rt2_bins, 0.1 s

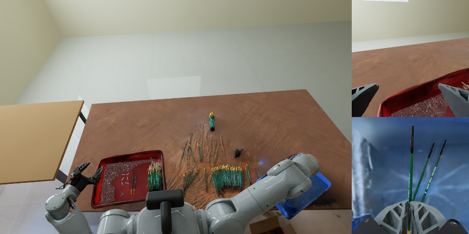R 211 -726 72, 0 -19 -98, 39 -90 18, 4. L 357 409 217, 89 -35 -28, -37 -93 -1, 79. Camera -120 -42 1152, 65 -3 -76, -8 -100 -3

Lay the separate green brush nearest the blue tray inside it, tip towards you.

0 128 128 128 128 128 128 255 128 128 128 128 128 128 0
